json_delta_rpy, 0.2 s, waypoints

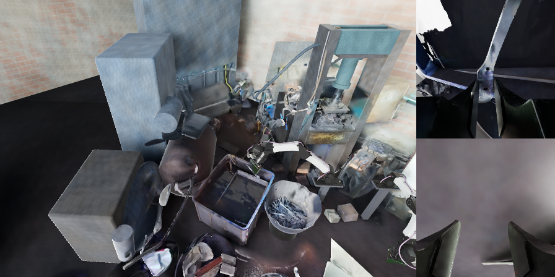R -410 -169 133, -11 -16 -98, -84 54 1, 62. L 53 790 468, -17 43 -89, 63 -64 -43, 21. Camera -1257 1092 1836, 78 5 -62, 6 -100 0

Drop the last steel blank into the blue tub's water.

{"right": {"position": {"x": -0.9, "y": 0.2, "z": 0.2}, "rotation": {"roll": -0.1, "pitch": 0.1, "yaw": 0.1}}, "left": {"position": {"x": -10.8, "y": 21.5, "z": 6.9}, "rotation": {"roll": 2.3, "pitch": -5.2, "yaw": 4.8}, "grip": 0.00}}
